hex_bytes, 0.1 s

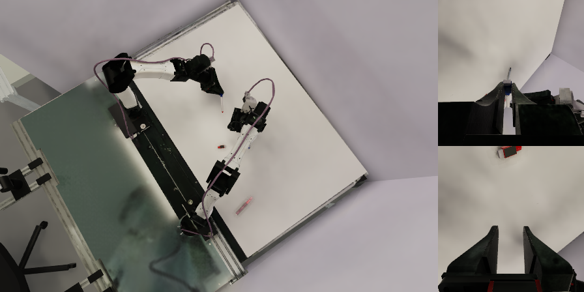R 67 1204 313, -40 84 38, -90 -44 3, 36. L 6 1197 481, 72 70 -2, 69 -71 9, 13. Camera 1318, 0 98 18, 100 0 0

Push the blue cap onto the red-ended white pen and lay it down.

82077D8078878027CC9B78A57E78088888247BBFFF
